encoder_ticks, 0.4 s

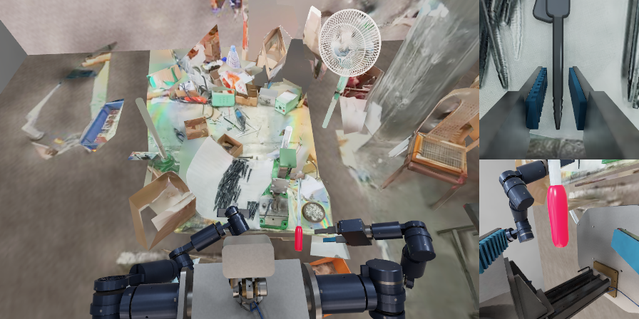R joints 122 -56 99 133 105 -102 -104, 213 -301 332, 13 84 -53, -9 -52 -85, 91. L joints -109 -119 150 -65 14 89 -58, 447 35 16, 34 -4 -94, -9 -100 0, 19. Camera -84 15 1323, 56 -1 -83, -5 -100 -2
3438,1409,3176,3556,3242,883,868,91,807,691,3757,1308,2208,3059,1383,19

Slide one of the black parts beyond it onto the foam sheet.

3438,1409,3176,3556,3242,883,868,92,807,692,3757,1309,2208,3058,1382,4
